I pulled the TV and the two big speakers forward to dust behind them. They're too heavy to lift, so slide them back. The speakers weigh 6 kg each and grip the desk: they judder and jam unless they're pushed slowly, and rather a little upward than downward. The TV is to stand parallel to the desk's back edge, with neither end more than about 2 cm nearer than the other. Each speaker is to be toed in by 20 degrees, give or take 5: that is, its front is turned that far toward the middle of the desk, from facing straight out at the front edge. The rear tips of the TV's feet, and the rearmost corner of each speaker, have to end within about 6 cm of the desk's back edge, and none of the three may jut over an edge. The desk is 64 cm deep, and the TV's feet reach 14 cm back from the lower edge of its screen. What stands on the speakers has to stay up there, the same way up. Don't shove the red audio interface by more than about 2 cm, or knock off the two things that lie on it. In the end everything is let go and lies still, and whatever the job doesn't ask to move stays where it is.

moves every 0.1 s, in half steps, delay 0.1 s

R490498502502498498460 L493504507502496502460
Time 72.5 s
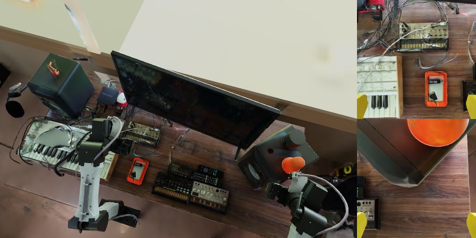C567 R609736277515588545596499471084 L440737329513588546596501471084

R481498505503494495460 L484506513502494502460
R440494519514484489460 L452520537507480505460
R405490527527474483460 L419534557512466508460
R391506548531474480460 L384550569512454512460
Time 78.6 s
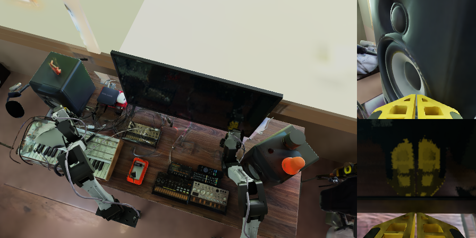C567 R579801361527543587596499471000 L354775386449508586586495551000

R511492516 L697322593542548517500
R508492509 L675324580542540517500
R505492503 L648322569544532517500
R499492486 L640322564543528515500
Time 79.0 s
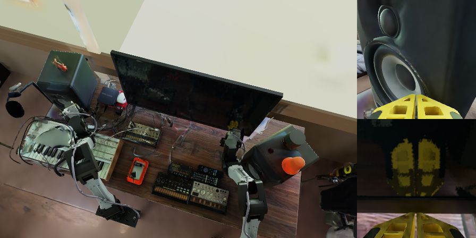C567 R579801361526542587596499471000 L363775391446508584583495555000

R494492469502498500500 L642324568543528513500
R478486455502496498500 L647326571543530513500
R460476446498494498500 L652328574543532513500
R443438431502490498500 L655330580543534511500
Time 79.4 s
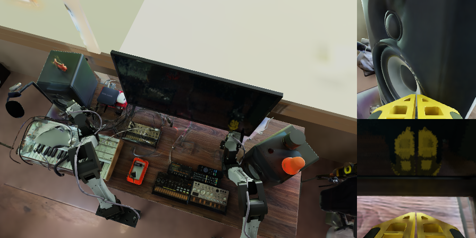C567 R577804355525545586596497473000 L365774391436507576576495565000

R424414414503488495500 L655334584543536511500
R500500500500500500500 L500500500500500500500
R500500500500500500500 L500500500500500500500
R510520498 L493504495
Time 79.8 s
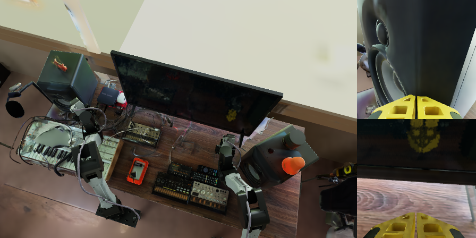C567 R572799353522544587597498477000 L368772392435505576576494565000

R495502481 L498504498
R491494483 L498504498
R491494483 L498504498
R489492484 L494504489498500500500
R489490484 L493502481496498501500
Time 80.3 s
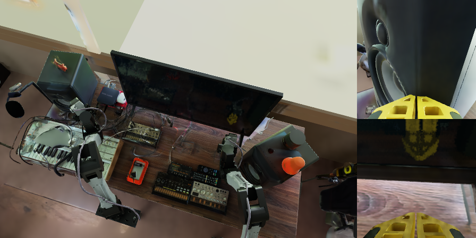C567 R573801352523546586597497476000 L368772392435505576576494565000

R473468454498494498500 L471508450492482499500
R460450422497492496500 L451512419488468500500
R470428390499492496500 L424512416486450502500
R490416376503496495500 L405496426489436508500
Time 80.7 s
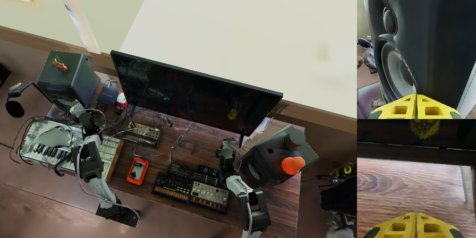C567 R568795339518549585598495482000 L362777387428510569569497573000

R529424369503502493500 L417484444494440509500
R549436367505504493500 L433488457494450509500
R562444369507508495500 L466510478491478506500
R568450370509510494500 L490518500490502502500
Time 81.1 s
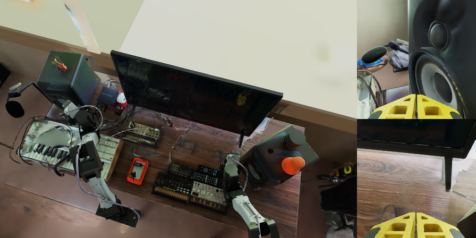C567 R573785319519548586598494481000 L356774385418507557557499582000

R573450373517514495500 L509514517492518501500
R571450375524516496500 L519508529494528501500
R569458386526518495500 L524508530494530501500
R567466397526520495500 L523508528496530501500
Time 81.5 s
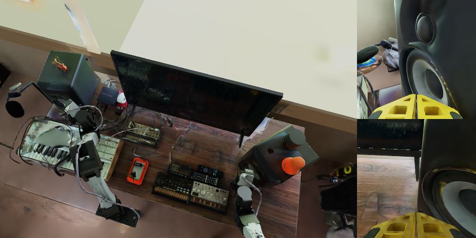C567 R584775299525536590596498474000 L359774389426508566566499575000

R557482419521518494500 L513508514494518501500
R547494433515516493500 L508508509494512501500
R541508466507512495500 L508508509496512501500
R539512489501508496500 L508508509496512501500
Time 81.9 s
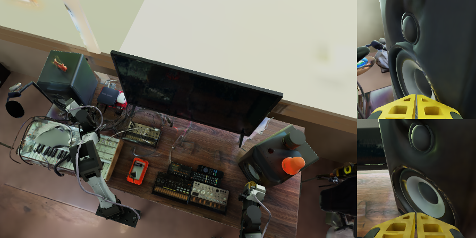C567 R592770288534523591594501465000 L360775390427508568568498573000

R534514506 L508508509494512501500
R528520511493498497500 L508508509494512501500
R520514511495494497500 L508508509496512501500
R514506510498494498500 L508508509496512501500
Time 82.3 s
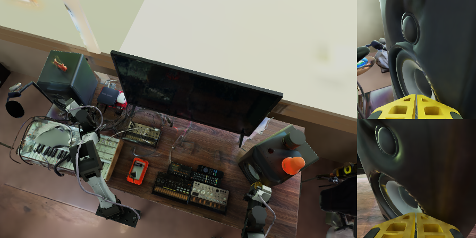C567 R599773290537525589592499461000 L360775390427508568568498573000

R503498508502494498500 L508508509494512501500
R501494506 L508508509494512501500
R503494504 L508508509494512501500
R505496503 L508508509496512501500
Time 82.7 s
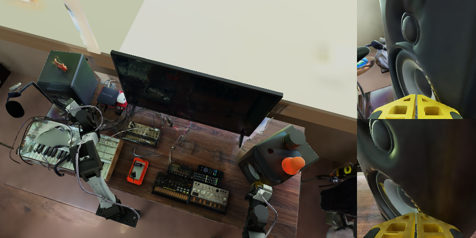C567 R599772290535525590593500464000 L360775390427508568568498573000

R504496501 L508508509496512501500
R504496501 L508508509494512501500
R504498501 L508508509494512501500
R504498501 L508508509496512501500
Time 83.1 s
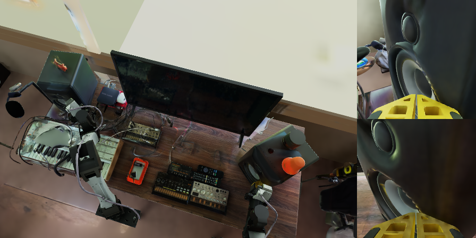C567 R599772291535524591593500464000 L360775390427508568568498573000

R504498501 L508508509496512501500
R504498501 L508508509494512501500
R504498499 L508508509494512501500
R504498499 L508508509496512501500
R504498501 L508508509496512501500
R518488499504508497500 L546458541509522503500
R530480497505514495500 L586408572521532506500
R553462490509526492500 L612376583532546507500
R576446484514538487500 L645342596540560509500
R600426468518556485500 L661326603545570510500
R625408451523576482500 L676312611549578512500
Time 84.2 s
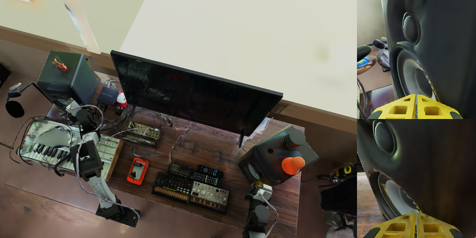C567 R599772291534524591594499465000 L360775390426509567567498575000

R631408450523576482500 L687304615551578511500
R637406447523576482500 L698296617551578513500
R642404444525574479500 L698296619551574513500
R650400443527574479500 L683298612551566513500
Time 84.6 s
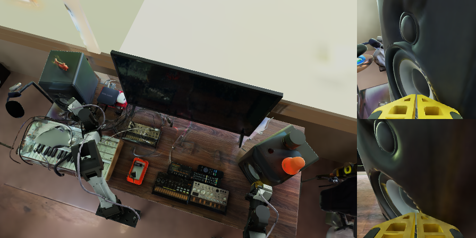C567 R599772290532524591594499467000 L366774393429509569569496572000

R500500500500500500500 L500500500500500500500
R500500500500500500500 L500500500500500500500
L507494505
R496502499 L507494505
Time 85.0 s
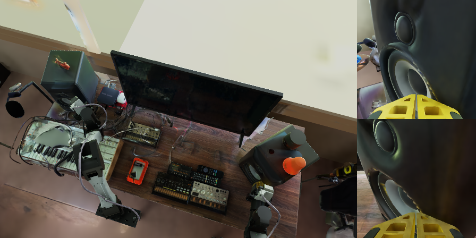C567 R600772290533525591594498467000 L366774393429509569569496572000

R496502499 L507494505
R536474496507516495500 L550450540511518506500
R576446491516534489500 L593406575523534512500
R599426474522552486500 L623372588531548515500
R622404458527572483500 L654338600541564515500
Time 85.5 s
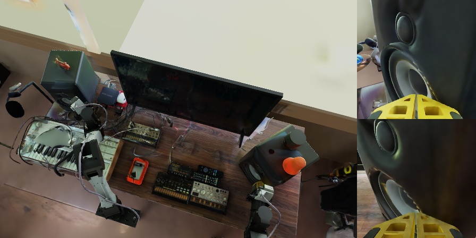C567 R600772290531524592595498468000 L366774393427509567567496574000

R626404457525572483500 L669322606546574516500
R632402454527572481500 L685306611550580516500
R640398453529570479500 L693298614550584517500
R500500500500500500500 L500500500500500500500
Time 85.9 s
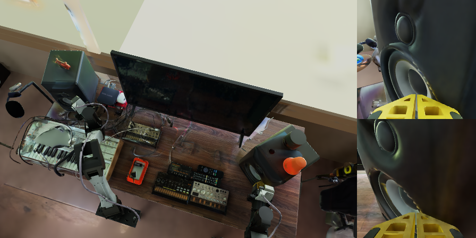C567 R601772289530524592595498469000 L367774394427509568568496574000

R500500500 L500500500500500500500
R498496502 L507494505
R500494502504506499500 L507494505
R502494500504506499500 L507494505
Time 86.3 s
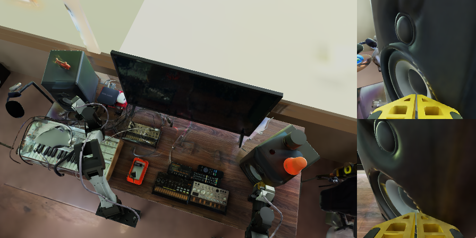C567 R601772290531523592595498469000 L367774394427509568568496574000

R504496499 L507494505
R504498499 L507494505
L507494505
R541472493511524494500 L507496505
R581446487521542490500 L507500505
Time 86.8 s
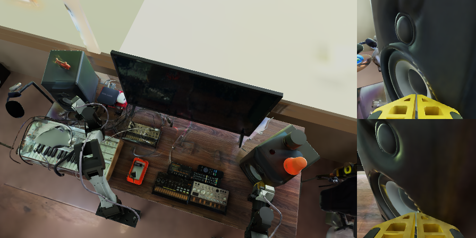C567 R601772290531523592595498468000 L367774394427509568568496574000

R601426474526558485500 L507500505
R624404457527576483500 L507500505
R630404456527576483500 L507500505
R636404453527576483500 L507500505
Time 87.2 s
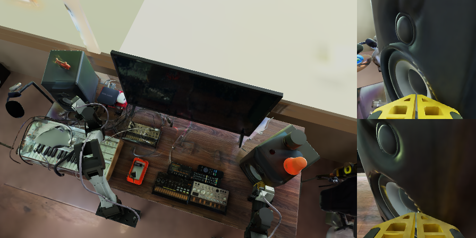C567 R601772290531521593595498469000 L367774394427508568568496574000

R644402452527572481500 L507500505
R650400451529570481500 L507500505
R500500500500500500500 L500500500500500500500
R500500500500500500500
